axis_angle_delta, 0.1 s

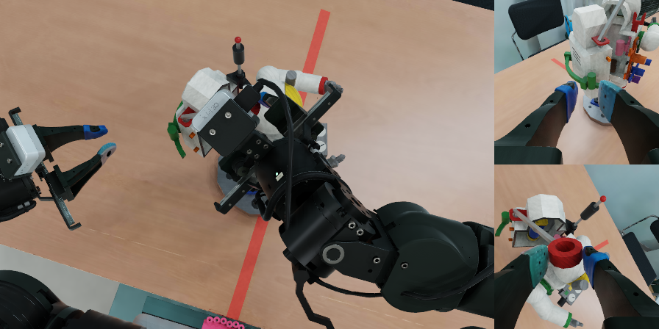R 288 25 375, 66 52 -54, 75 -48 46, 28. L 237 201 286, 73 -66 -16, -68 -73 -8, 16. Camera 60 -38 912, 30 9 -95, 28 -96 0

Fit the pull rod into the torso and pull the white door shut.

right position: 0.0 -0.3 -0.2; rotation: 1.00 -0.03 -0.01 2.4; gripper: 0.0
left position: 0.0 0.0 0.0; gripper: 1.7
